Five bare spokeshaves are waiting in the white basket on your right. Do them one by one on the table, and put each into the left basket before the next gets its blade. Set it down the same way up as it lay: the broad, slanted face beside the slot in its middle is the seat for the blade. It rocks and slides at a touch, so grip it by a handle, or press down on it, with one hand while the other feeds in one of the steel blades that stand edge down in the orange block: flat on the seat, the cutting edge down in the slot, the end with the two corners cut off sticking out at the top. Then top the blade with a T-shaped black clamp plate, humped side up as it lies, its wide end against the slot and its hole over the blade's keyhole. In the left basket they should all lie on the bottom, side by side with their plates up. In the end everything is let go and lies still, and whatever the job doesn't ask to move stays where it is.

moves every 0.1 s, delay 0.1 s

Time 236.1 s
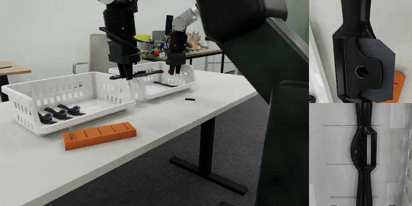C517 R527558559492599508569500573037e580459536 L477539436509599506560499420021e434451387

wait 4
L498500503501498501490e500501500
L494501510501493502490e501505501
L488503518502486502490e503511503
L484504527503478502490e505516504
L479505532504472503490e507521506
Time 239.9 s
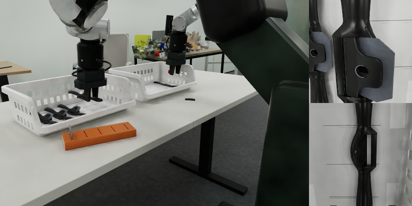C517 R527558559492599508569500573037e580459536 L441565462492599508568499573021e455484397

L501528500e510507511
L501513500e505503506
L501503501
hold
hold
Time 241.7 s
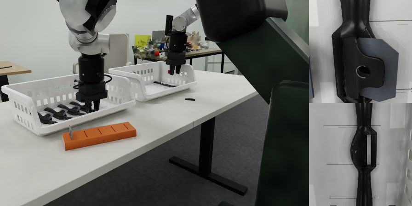C517 R527558559492599508569500573037e580459536 L442575462492599508568499573041e458486400

L500499499
L500485499
L499471499
L503464495
L507464490
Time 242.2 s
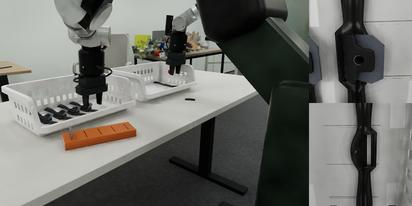C517 R527558559492599508569500573037e580459536 L442566462492599508569500573046e455484397

L505467486498507502500
L500469485497514505500
L498470483496517505500
L498470482496518505500
L498482489498510503500
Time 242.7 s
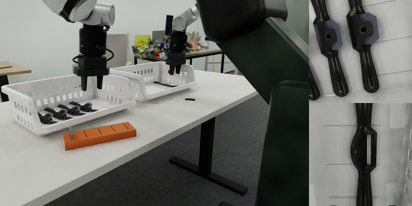C517 R527558559492599508569500573037e580459536 L444551456488599506581506558046e450479390

L499495495499503501500
L500501498
L500501498
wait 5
R499509500e496506498
R498528501e488519492
R500543498e482529486
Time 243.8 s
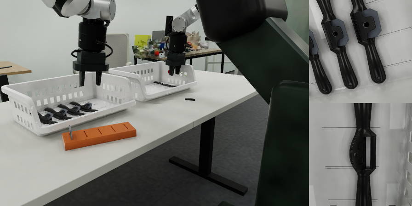C517 R526561560492599508569499573037e579460536 L443548454486599505584509553046e448477388

R502539494e485525486
R502520494e493513493
R500505497
hold
hold
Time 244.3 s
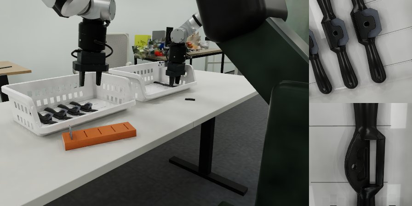C517 R527572559493599508569499573037e574468532 L443548454486599505584509553046e448477388

hold
R500502500
R500504500
R500505499
R499504499
R500504499
R500504499
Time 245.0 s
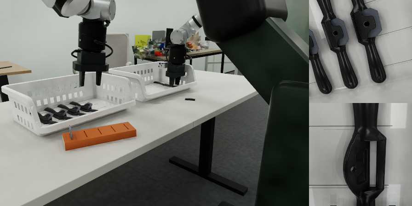C517 R527573559493599508569499573037e573469531 L443548454486599505584509553046e448477388

R500505499
R500504500
R500503499
R499502499
R499502499
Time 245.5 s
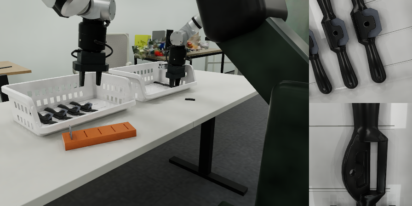C517 R527575559493599508569499573037e573470530 L443548454486599505584509553046e448477388

R500502500
hold
R500502500
R499502499
R500502499
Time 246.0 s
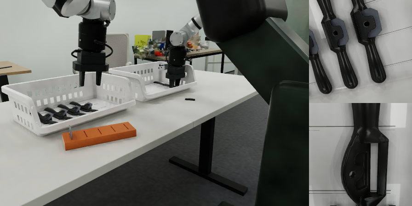C517 R527576559493599508569499573037e572470530 L443548454486599505584509553046e448477388

R500502499
R500500500
hold
hold
hold
R500500499500500500462 L500500500500500500512
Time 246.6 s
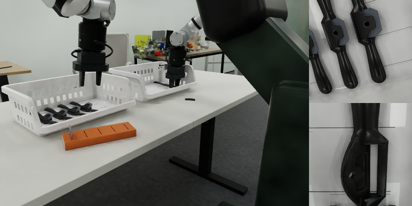C517 R526576560492599508569499573037e572470530 L443548454486599505584509553046e448477388

R500500498500500500462 L500500500500500500512
R500500499500500500476 L500500500500500500507
R501500500500500500480
R501500500500500500480
R501500501500500500480
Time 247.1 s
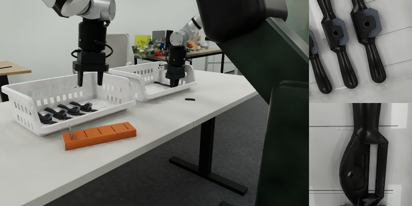C517 R526576559492599508569500573020e572470530 L443548454486599505584509553057e448477388

hold
hold
R500490500
R500480500
R500467503
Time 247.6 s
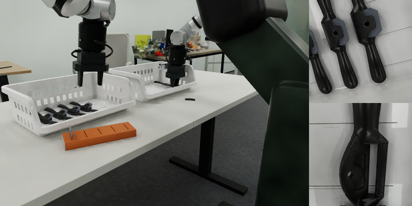C517 R526573558492599507569500572020e574468531 L443548454486599505584509553057e448477388

R500459504
R508459496501495500490
R516464488501490500490
R526468481501488500490
R530469478501488500490
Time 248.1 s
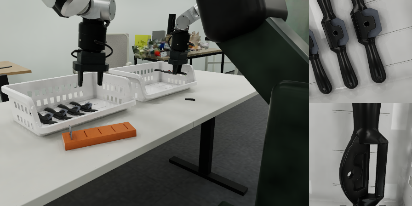C517 R531554553491599506560500580020e587453537 L443548454486599505584509553057e448477388

R532469475500488500490
R532469474500489499490
R533469474501489499490
R534468472501488500490
R536468471500488500490
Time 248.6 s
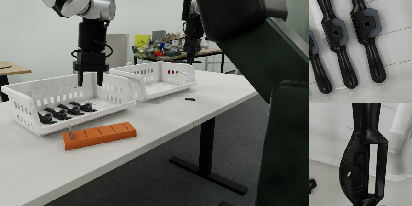C517 R546538538490599504542500591020e602437537 L443548454486599505584509553057e448477388

R537469470500489499490
R523482483501494499490
R509494496
hold
hold
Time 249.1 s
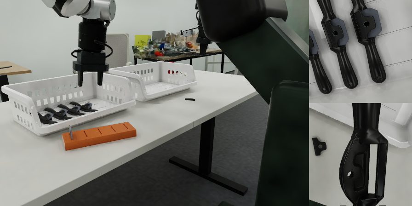C517 R556531531490599504533500594020e609425534 L443548454486599505584509553057e448477388

hold
R498502497e499502501
R496507491499499499490e496510503
R492514481497498498490e491520506
R487521472495497498490e486530508
R484526464495496497490e480538508
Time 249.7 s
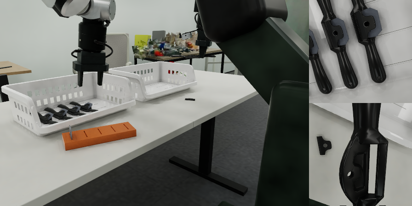C517 R554535526492600501532501595020e606431535 L443548454486599505584509553057e448477388

R480528457496495497490e473545507
R476528450496493497490e467549504
R473526445496492498490e462551500
R470523442497491499490e457550495
R469519440499490500490e454549489
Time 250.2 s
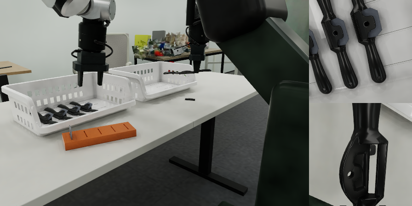C517 R544548504498600495523505597020e592453536 L443548454486599505584509553057e448477388

R469514440501490502490e452545484
R470509440501490503490e452540479
R472504443501490504490e454534476
R473500448502492505490e457529474
R477497454502493505490e462523475
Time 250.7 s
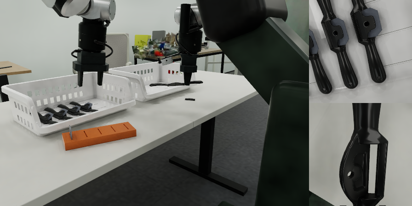C517 R531554477496600498508502600020e570472528 L443548454486599505584509553057e448477388

R481496461502494505490e469517477
R486496471502496504490e477512482
R492497482501497503490e486507489
R496498493e494502496
hold
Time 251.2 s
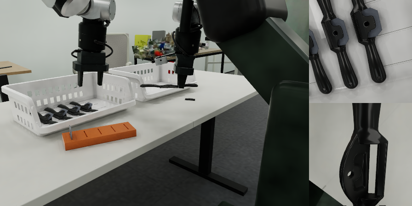C517 R524552462489599500501500600020e558480519 L443548454486599505584509553057e448477388

hold
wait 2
R499507499e500502498
R497524498500501500490e502508493
R498544498e505514487
R502554499e507516484
